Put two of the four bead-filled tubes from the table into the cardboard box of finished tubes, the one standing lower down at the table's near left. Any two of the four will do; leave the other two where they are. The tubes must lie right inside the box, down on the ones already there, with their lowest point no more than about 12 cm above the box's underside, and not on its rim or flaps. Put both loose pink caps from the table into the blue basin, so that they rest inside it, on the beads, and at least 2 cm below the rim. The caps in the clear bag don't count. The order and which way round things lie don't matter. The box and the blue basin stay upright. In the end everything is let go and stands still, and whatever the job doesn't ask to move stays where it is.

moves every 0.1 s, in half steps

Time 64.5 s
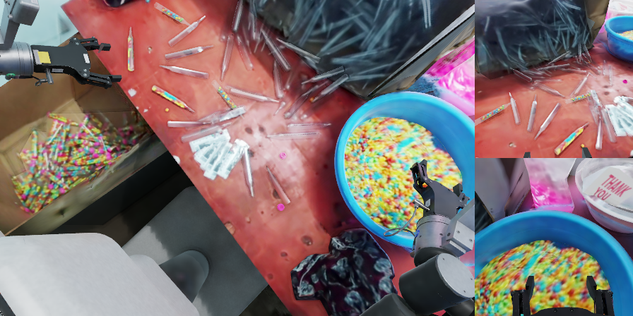C578 R602652274547559565580503440071e522643176 L439651333576558527535498406071e375622235

R483500507497498500500
R467500514496496502500
R439500527486488504492
R424504529476482506492
R452492527485486502494
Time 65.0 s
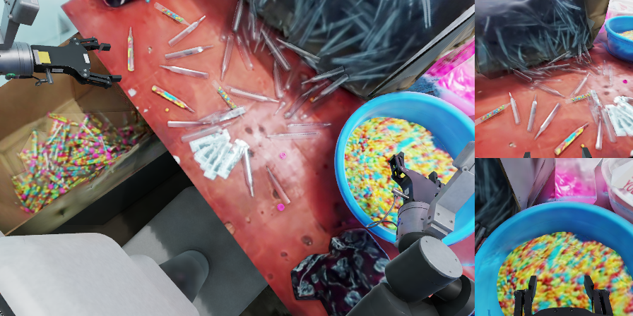C578 R590652280539566564584502446064e527640176 L439651333576558527535498406071e375622235

R449498516475484502492e635432456
R426498520466478502493e642412484
R401498522459472504489e645392510
R391498519454470504492e634384538
R385494513451468505489e613382562
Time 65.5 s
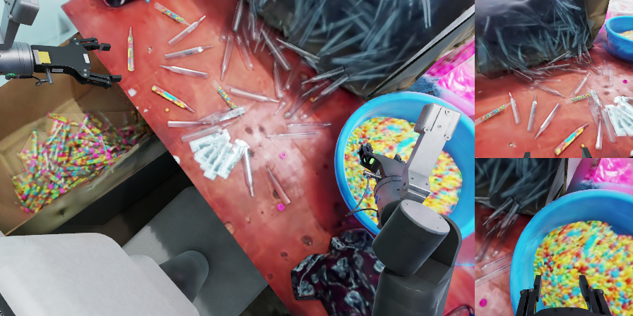C578 R572652286525580555592498461050e550625176 L439651333576558527535498406071e375622235

R381490508449466503492e592386583
R383486506449466503489e584368592
R387482507453468502492e575346600
R399488510457470500489e548356603
R423496515466472497492
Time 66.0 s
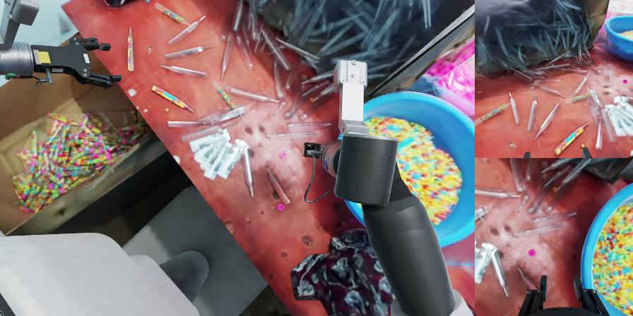C578 R543652287507596526599496487034e565598196 L439651333576558527535498406071e375622235

R434532514470476501495
R440560511470476503500
R456582504468476506500e475432580
R473588503469478508500e470394588
R504582501480486498500e473428564
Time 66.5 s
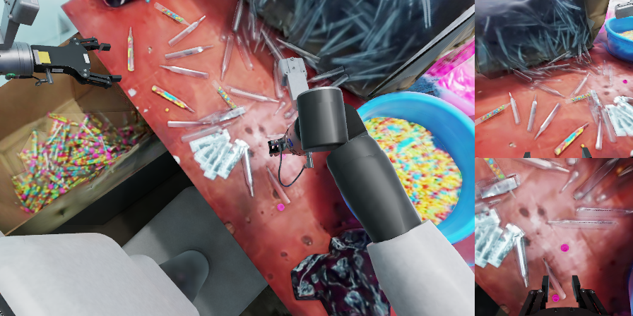C578 R529668289497600503600503507031e560586214 L439651333576558527535498406071e375622235

R513580501488492495500e474480541
R508558499495498496500
R497536497
R497520497e496494507
R498508499e496488507
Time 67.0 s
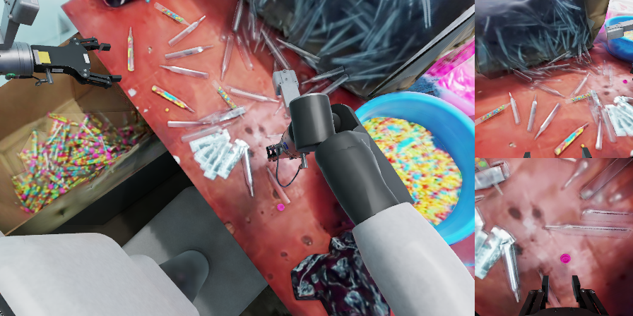C578 R529678289498600500600502509031e556585219 L439651333576558527535498406071e375622235

R506498502
hold
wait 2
R503512505
R506522511
R504532511e483498520
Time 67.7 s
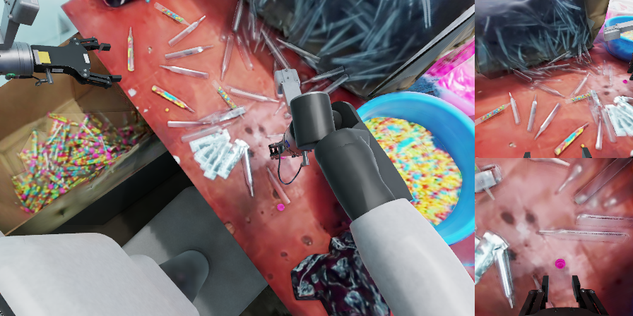C578 R531681291499600500600501509031e555585220 L439651333576558527535498406071e375622235

R501534514e480492525
R509530511
R506528505
R500526500500500500491
R496524499500500500491e489494512
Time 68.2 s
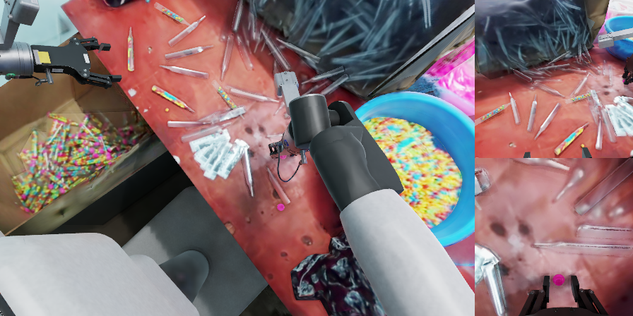C578 R531688293499600500600501509026e552586224 L439651333576558527535498406071e375622235

R496514499500500500494e491484513
R503504500
R504498501498500499478
R500498500500500500478
R500498500500500500486
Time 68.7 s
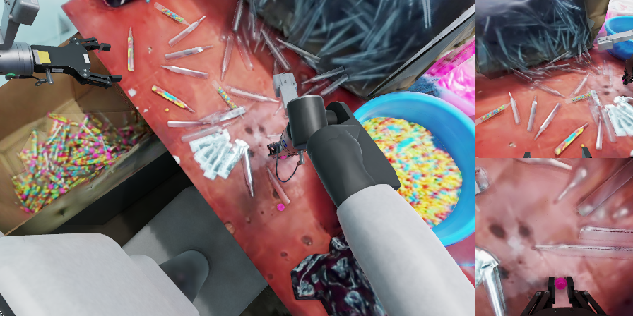C578 R531689293500600500600500509015e550584225 L439651333576558527535498406071e375622235

R500500500500500500485e499490504
R501500498500500500485e499490504
hold
hold
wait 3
R503478500
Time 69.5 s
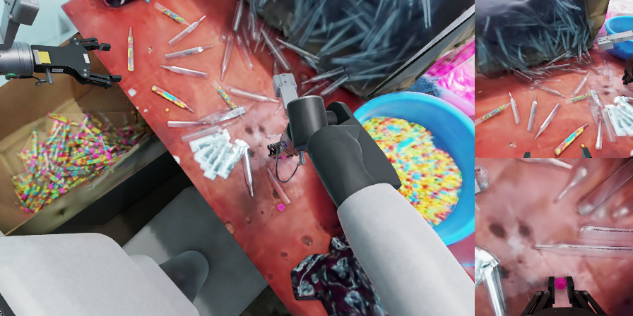C578 R531688292499600500600501509015e551582225 L439651333576558527535498406071e375622235

R507456501
R516418503
R520392502
R534374503
R544370504506500500490e516404469
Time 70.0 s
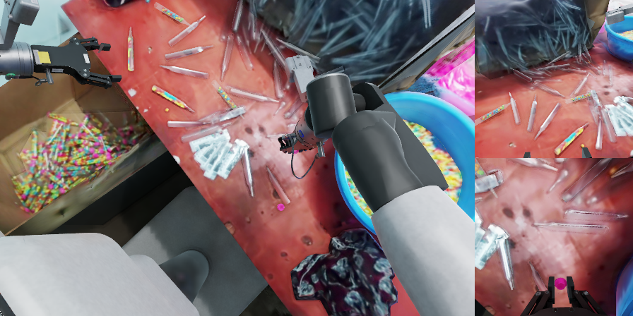C578 R535666291498600499600502510015e555569221 L439651333576558527535498406071e375622235

R575390502508500499490e524422457
R607412496508500497490
R626452490508504499490
R631476493510504501490
R632504488507504501490
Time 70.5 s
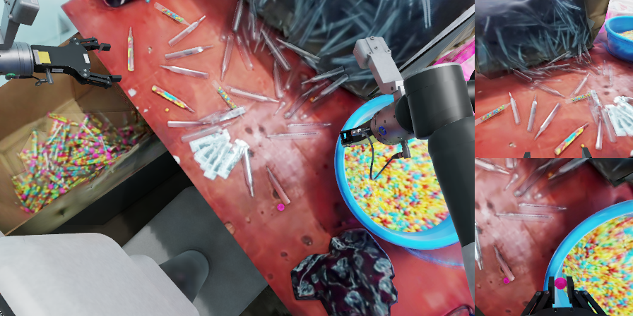C578 R563651290499600507599500510015e561560211 L439651333576558527535498406071e375622235

R630522489507502501490e504494490
R621546486e498510509
R619560485503502497490
R583568490
R560570489
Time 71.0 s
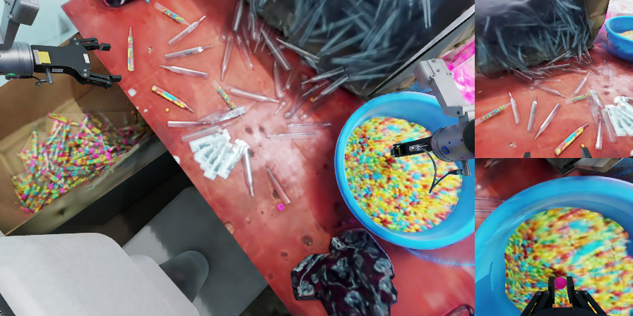C578 R589663288498599511600501510015e561566212 L439651333576558527535498406071e375622235

R532550496
R522534496
R510516501498500499515
R503510500498500499515e503520497
R497504500500500500513e505514494
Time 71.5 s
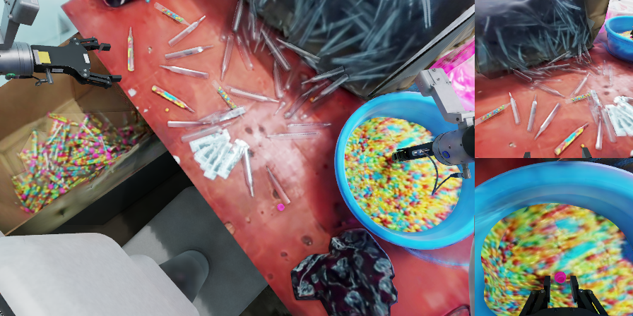C578 R594669287500600510600499510027e560572215 L439651333576558527535498406071e375622235

R493504502
hold
hold
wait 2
R486486495
R474470490
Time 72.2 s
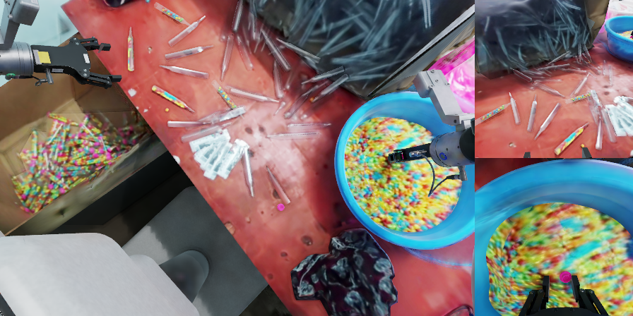C578 R591668286499599510600500509029e562571212 L439651333576558527535498406071e375622235

R448446481497504500500
R430430473497506500500
R407430466497504500500
R398438459497506500500
R384460454496504502500
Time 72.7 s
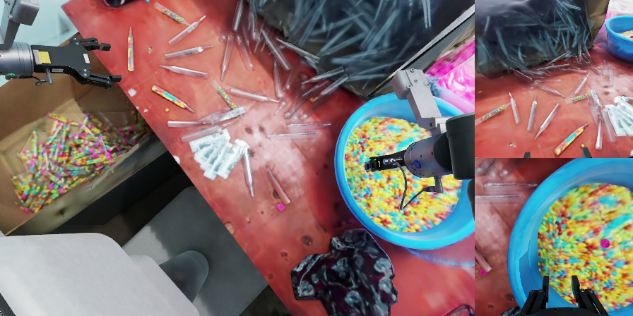C578 R571655278500600507600500502029e567562199 L439651333576558527535498406071e375622235

R385476452496504502500e504458469
R386492448496504499500
R392502448495504496500
R396528449494504498500
R401548453494504498500e479474533
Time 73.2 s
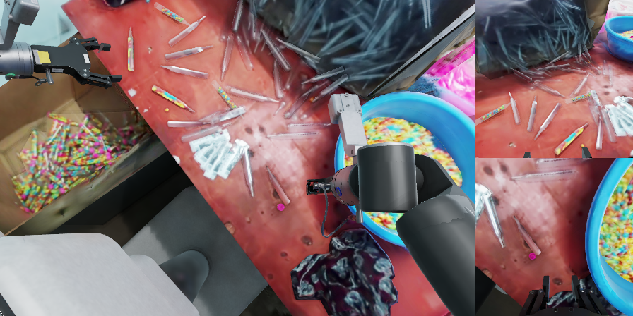C578 R542656266499600504600501495029e566554197 L439651333576558527535498406071e375622235

R418574457493506499500e486508541
R434588463493504499500
R451588471494502500500
R460578476
R478554486e508560507
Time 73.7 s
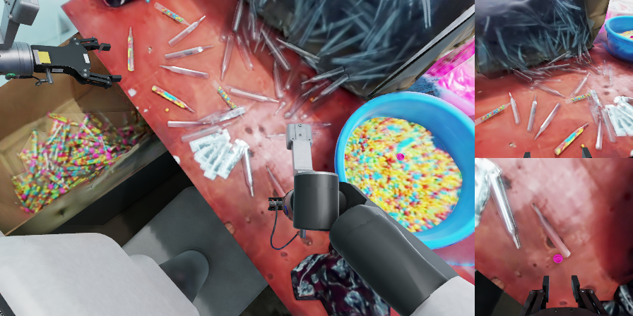C578 R529675260500600501600500492029e564561205 L439651333576558527535498406071e375622235

R485538490e511556496
R490518496
R494508498
hold
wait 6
R505518507
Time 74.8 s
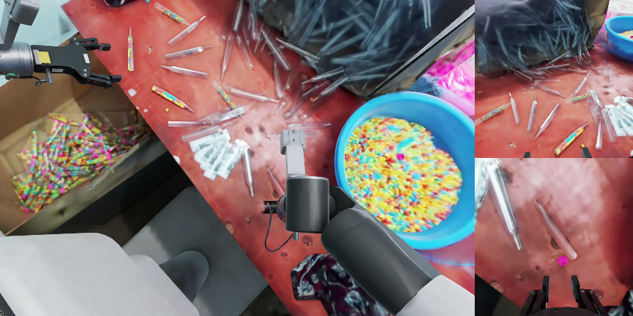C578 R528679260500600501600500492029e566568205 L439651333576558527535498406071e375622235

R509536511
R506546508
R503546503e500550500
R501536498499500502492e502548494
R495526496497502503492
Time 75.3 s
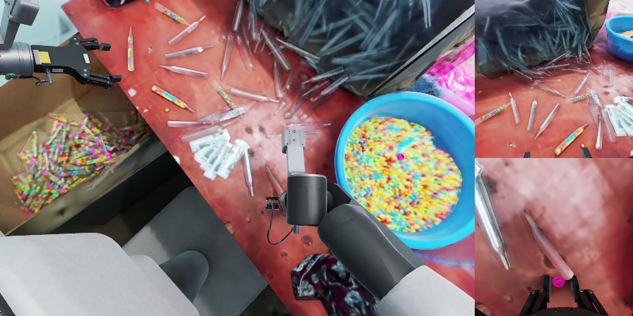C578 R530688262500600501600500492025e565576206 L439651333576558527535498406071e375622235

R497514495499502502495
R496504499
R497500497499498502478
R498498499499498502478e504518490
R500498500500500500488e504518490
